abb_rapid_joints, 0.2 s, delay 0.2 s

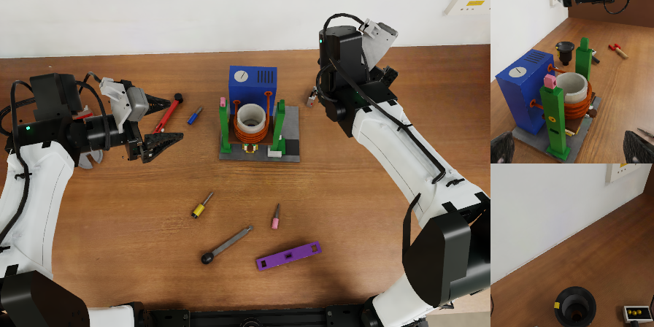R joints 14 104 86 -17 46 31, 512 -236 260, 73 -55 -40, -62 -78 -7, 99. L joints 10 92 74 -42 69 58, 371 158 266, 35 -89 -31, -93 -37 1, 76. Camera 70 30 787, 37 -2 -93, -3 -100 1
T_ROB_R: MoveAbsJ [14.1,104.0,86.4,-16.7,45.7,31.3], vmax, fine, tool0;
T_ROB_R: g_MoveTo 99.1;
T_ROB_L: MoveAbsJ [9.8,92.4,74.4,-42.3,68.6,57.9], vmax, fine, tool0;
T_ROB_L: g_MoveTo 76.1;

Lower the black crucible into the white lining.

T_ROB_R: MoveAbsJ [11.6,112.0,81.2,-3.5,50.0,26.8], vmax, fine, tool0;
T_ROB_R: g_MoveTo 99.7;
T_ROB_L: g_MoveTo 76.4;
